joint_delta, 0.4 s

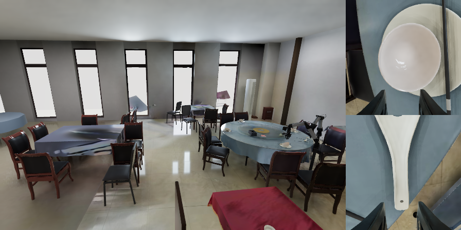R joints 66 104 53 -39 -7 116, 96 -135 -26, -12 4 -99, -76 -64 7, 32. L joints 8 124 101 -66 -28 -26, 405 540 71, -5 47 -88, 55 -72 -42, 33. Camera 17 3953 1235, 67 -69 -25, -72 -70 0

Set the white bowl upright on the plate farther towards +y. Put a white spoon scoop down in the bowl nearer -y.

R500498500496503499501 L545527475525459489501
